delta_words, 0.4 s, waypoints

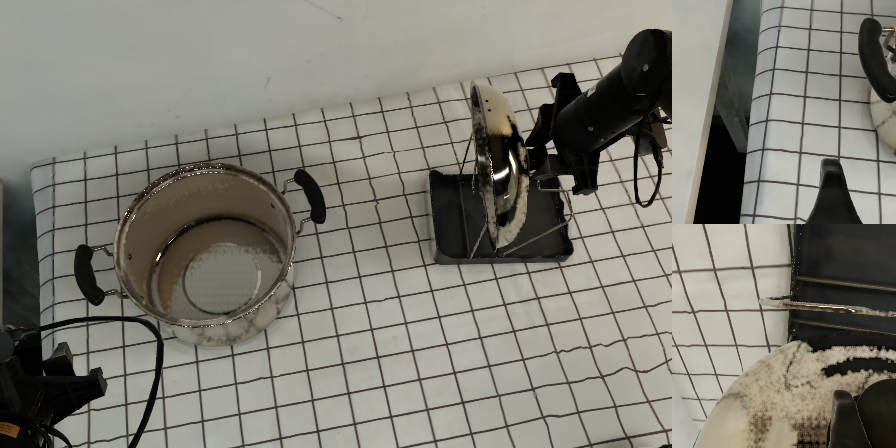R 255 663 432, -25 96 16, 7 18 -98, 36. L -289 610 160, -20 69 69, 96 -1 29, 41. Camera 835, 0 89 46, 100 0 0

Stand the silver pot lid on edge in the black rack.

R left 2 down 34 away 2 tipnear 4 cw 1 close 36 L right 0 tipaway 0 open 1
